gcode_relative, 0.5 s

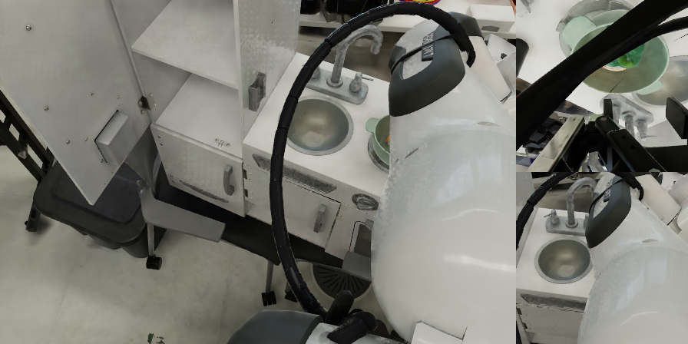R 622 -357 415, 51 6 -86, -13 99 0, 56. Camera 207 12 1034, 51 -11 -86, -21 -98 0

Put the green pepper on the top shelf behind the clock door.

G91 G1 X-0.3 Y-0.5 Z-0.6 A0.0 B0.0 C0.0 S55.8
